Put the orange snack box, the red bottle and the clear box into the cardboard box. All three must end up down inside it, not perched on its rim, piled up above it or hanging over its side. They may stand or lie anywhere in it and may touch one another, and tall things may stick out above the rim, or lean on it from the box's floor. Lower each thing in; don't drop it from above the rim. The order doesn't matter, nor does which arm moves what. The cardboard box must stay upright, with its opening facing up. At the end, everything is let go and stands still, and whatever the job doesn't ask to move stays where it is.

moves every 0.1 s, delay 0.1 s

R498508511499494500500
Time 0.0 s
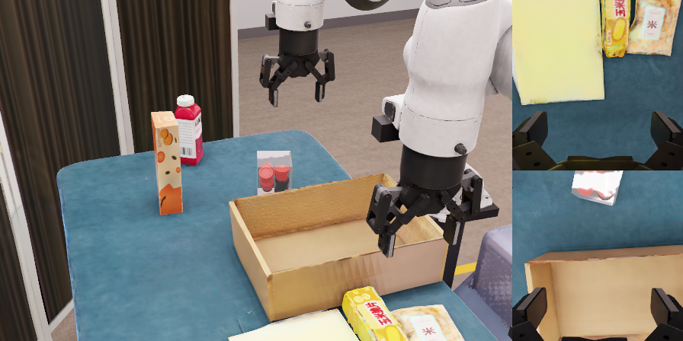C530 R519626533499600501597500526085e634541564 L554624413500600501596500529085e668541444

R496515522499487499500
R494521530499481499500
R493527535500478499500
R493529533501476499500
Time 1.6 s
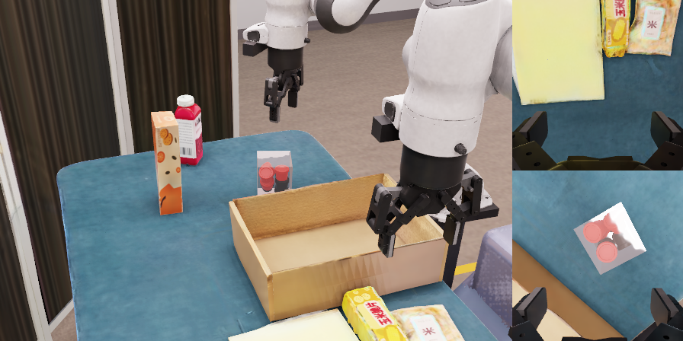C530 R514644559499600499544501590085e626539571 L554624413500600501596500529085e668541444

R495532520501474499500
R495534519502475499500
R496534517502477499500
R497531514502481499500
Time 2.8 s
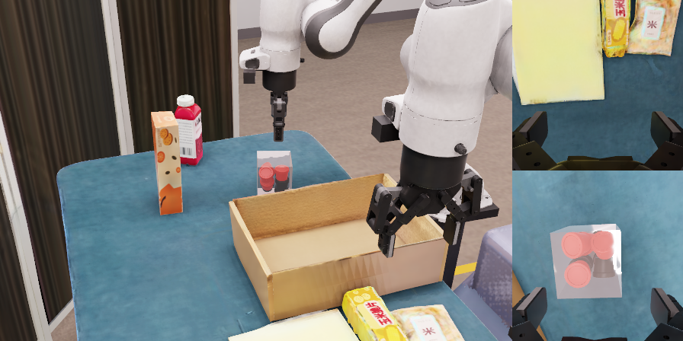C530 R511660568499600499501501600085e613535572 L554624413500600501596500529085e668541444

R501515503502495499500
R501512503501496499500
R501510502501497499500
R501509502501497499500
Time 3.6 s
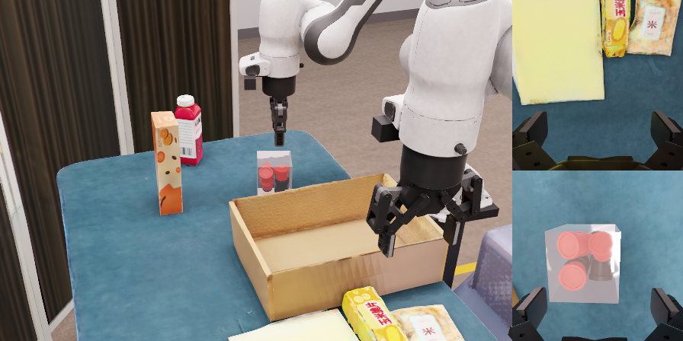C530 R511664569500600499496501600085e609535572 L554624413500600501596500529085e668541444

hold
hold
R500498501
R499497500
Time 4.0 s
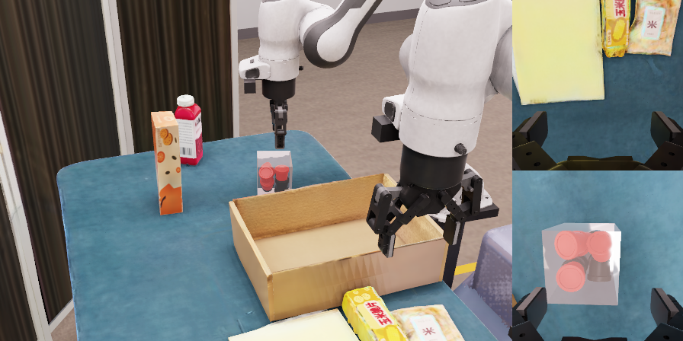C530 R511665569501600500496500600085e608535571 L554624413500600501596500529085e668541444

R499497500
R499497500
R499497500
R499497500
R500498500
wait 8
R498505495
R495510490
R495511490
R494516488
R495521489
R495525490
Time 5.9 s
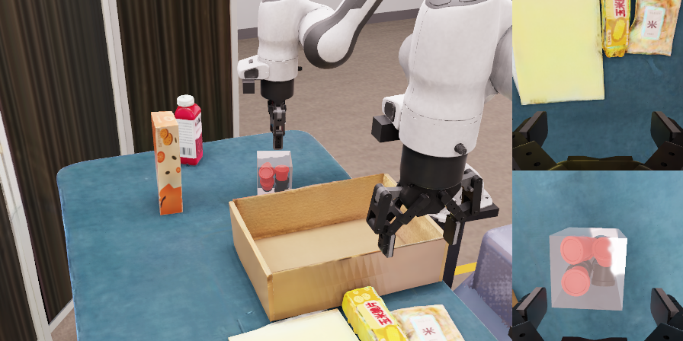C530 R510665567499600500493500600085e606534571 L554624413500600501596500529085e668541444

R496523492500503499500
R497522493500504498500
R498521494500504498500
R498520494499504498500
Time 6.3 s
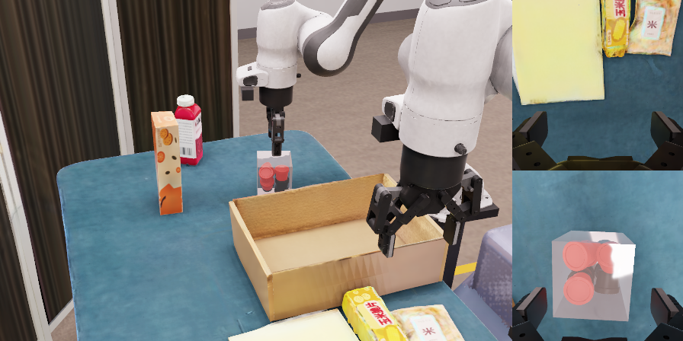C530 R509668566499600501493499600085e602534570 L554624413500600501596500529085e668541444

R498519494499504499500
R498519495499504499500
R498520496499504499500
R499518496499504499500
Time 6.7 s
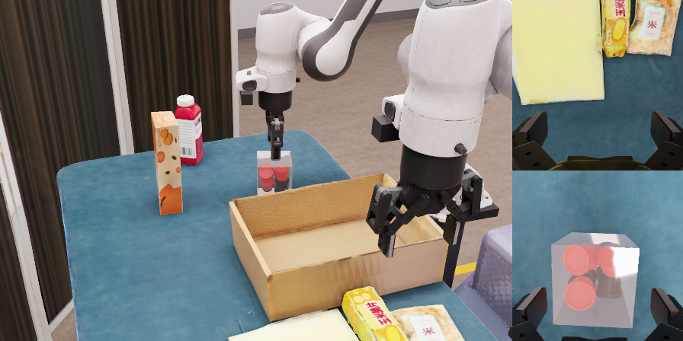C530 R509670565499600501493499600085e600534569 L554624413500600501596500529085e668541444

R499515497500503498500
R500513497500503498500
R499511496500503499500
R499511496
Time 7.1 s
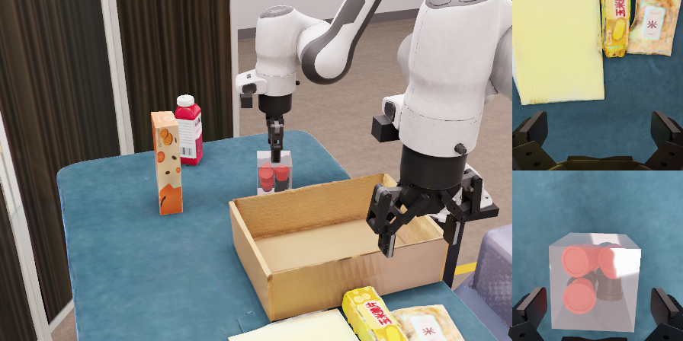C530 R509672565499600501494499600085e597533568 L554624413500600501596500529085e668541444

R499511496
R499510497
R500508498
R500505499
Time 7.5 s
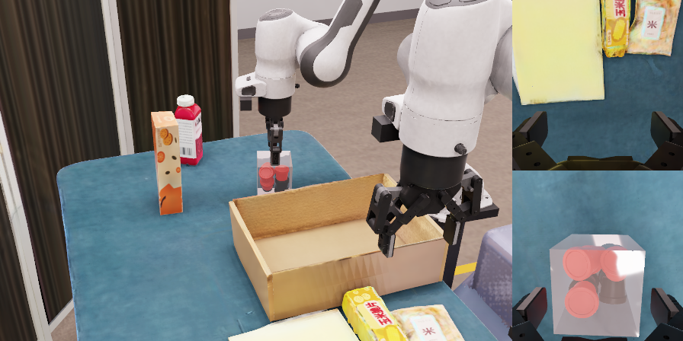C530 R509674564500600500496500600085e595533567 L554624413500600501596500529085e668541444

hold
R498498500
R498496500
R498496500
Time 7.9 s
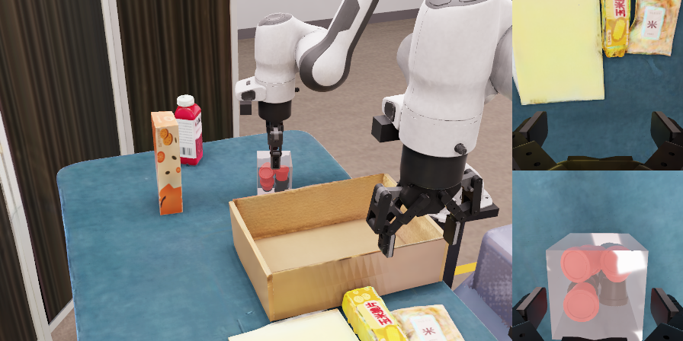C530 R509675565500600501497499600085e593533566 L554624413500600501596500529085e668541444

R498496500
R499497499
R500497499
R501498499
R501498499
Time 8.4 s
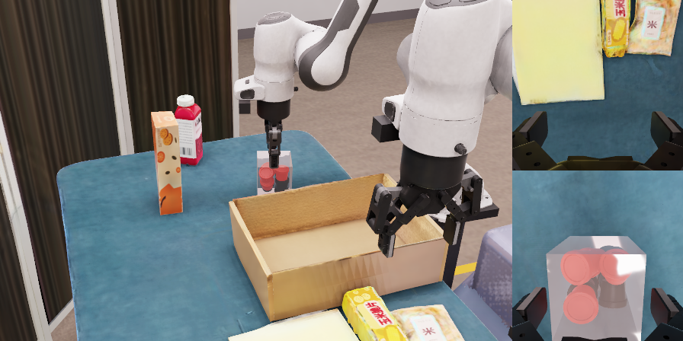C530 R508675564500600501497499600085e593533566 L554624413500600501596500529085e668541444

R502498499
R502498499
R502498500
R502498500
R502498500
R502498500
R502498500
R501498500
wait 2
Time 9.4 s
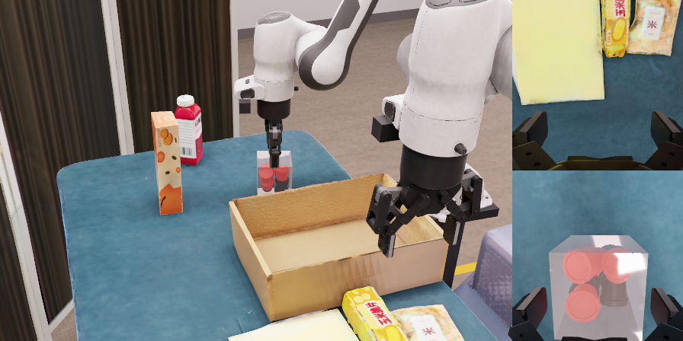C530 R509674564500600501497499600085e594533566 L554624413500600501596500529085e668541444

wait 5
R501503500
R501505500
R501508500
R501511500
R500511500
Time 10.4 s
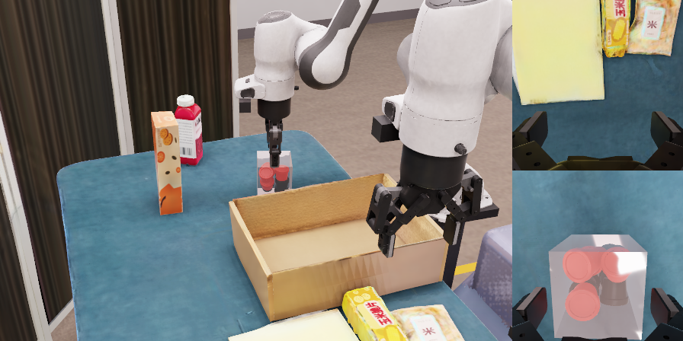C530 R509675564500600500497500600085e594533567 L554624413500600501596500529085e668541444

R499514500
R497516501
R496517502
R496519503
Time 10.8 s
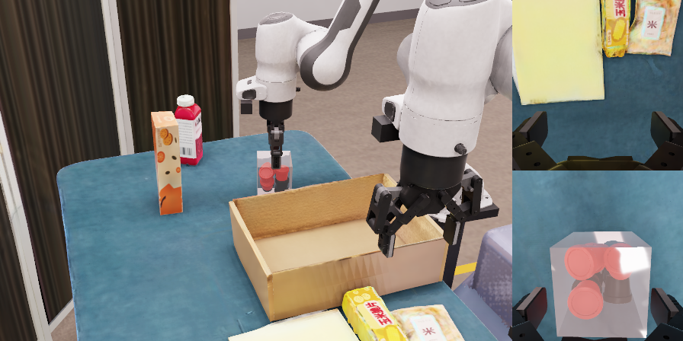C530 R510675564500600499499501600085e594533566 L554624413500600501596500529085e668541444

R495521503
R495521503502497500500
R495521503502497500500
R495521504502497500500
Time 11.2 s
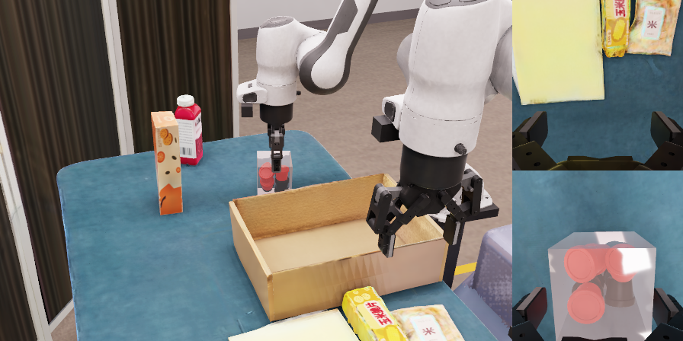C530 R510678563500600498499502600085e591533565 L554624413500600501596500529085e668541444

R495520505502497500500
R495521505502497500500
R495521506502498500500
R494520506503498501500
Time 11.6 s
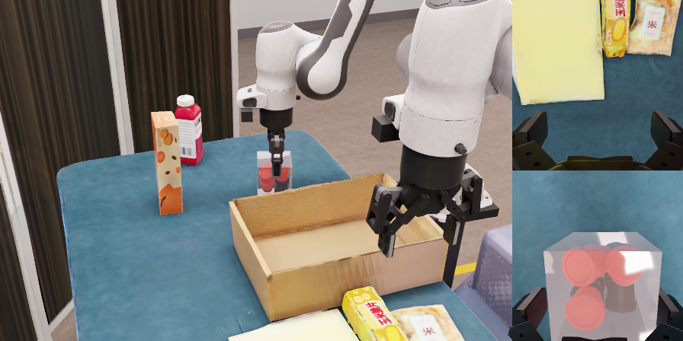C530 R510681563501600497499503600085e588534563 L554624413500600501596500529085e668541444

R494517507503497501460
R494514507503497501460
R495512507503497500460
R495511506503497500460
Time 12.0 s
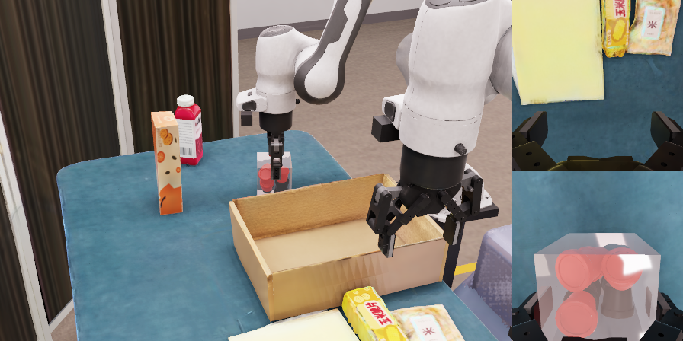C530 R510682563500600497499503600076e586534562 L554624413500600501596500529085e668541444

R495511506503497500460
R500500500500500500460
hold
hold
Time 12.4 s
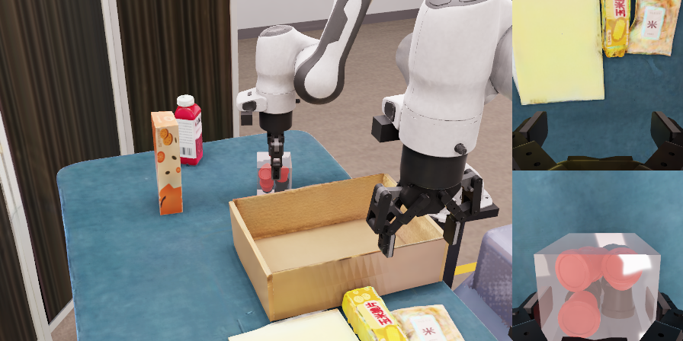C530 R510682563500600497499503600076e586534562 L554624413500600501596500529085e668541444

hold
hold
R500494500
R500487500501500500490
R500478500502499500490
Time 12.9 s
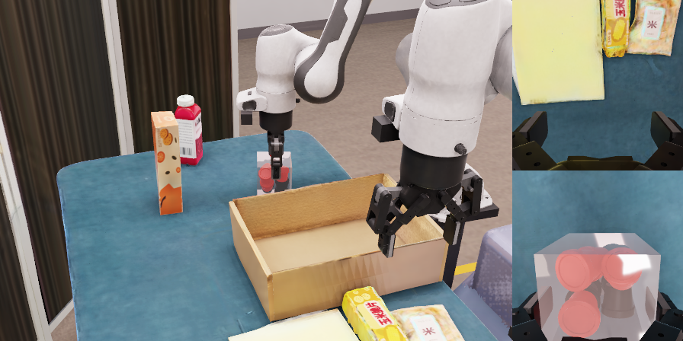C530 R510682563501600497499503600076e588534563 L554624413500600501596500529085e668541444

R498468501
R496459502502499502490
R495452504503500503490
R496462505503500503490
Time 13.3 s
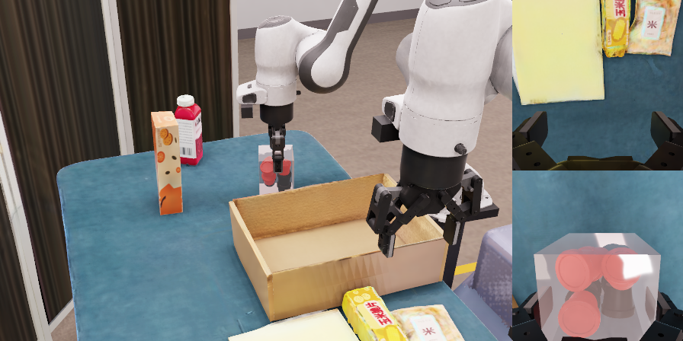C530 R511675562502600498499502600076e594533567 L554624413500600501596500529085e668541444

R497474505502500503490
R498487506502499502490
R498495506503499501490
R499499506504499500490
